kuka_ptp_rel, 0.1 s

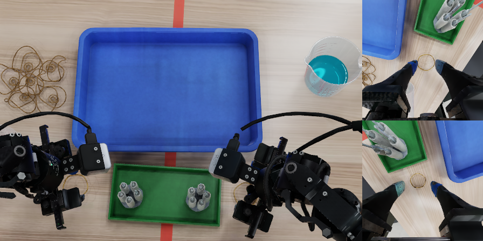R joints 25 43 -65 80 28 29 -38, 230 -139 29, 9 26 -96, 95 -31 1, 59. L joints -26 -49 66 85 -32 -29 42, 217 149 40, 5 -25 -97, -95 -31 3, 40. Camera 53 -39 900, 32 2 -95, 7 -100 0

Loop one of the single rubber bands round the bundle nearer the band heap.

R: PTP_REL {A1 -0.03, A2 -0.49, A3 -0.20, A4 -0.95, A5 -0.49, A6 0.00, A7 0.66}
R: GRIP(59.9)
L: PTP_REL {A1 -0.25, A2 -1.03, A3 -0.58, A4 4.55, A5 -2.57, A6 1.39, A7 3.76}
L: GRIP(36.7)
